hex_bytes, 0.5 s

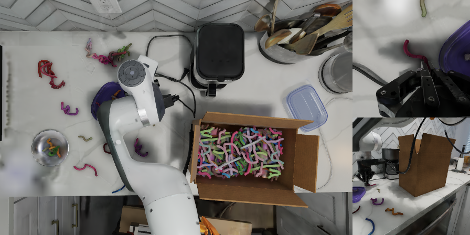R -100 950 129, 0 100 1, -94 0 -35, 5. Camera 967, 3 100 3, 100 -3 0

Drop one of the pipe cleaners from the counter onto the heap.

7EA809801800800800FFF
